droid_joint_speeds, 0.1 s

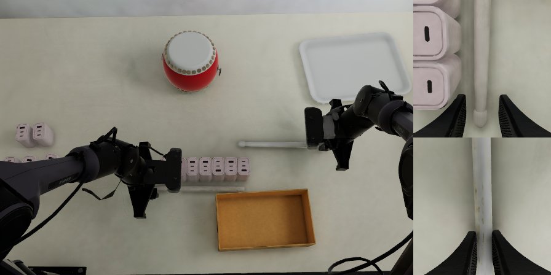R joints -8 118 -65 16 42 -104, 355 -269 24, 3 16 -99, 100 2 3, 12. L joints -35 103 -44 -15 30 68, 229 126 24, 1 -18 -98, -100 -5 0, 29. Camera 17 -13 858, 38 3 -93, 5 -100 -1

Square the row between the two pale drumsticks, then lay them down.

[-0.01, 0.00, -0.03, 0.05, 0.08, -0.09, 0.70, 0.14, -0.49, -0.18, 0.19, 0.63, 0.02, 0.38]
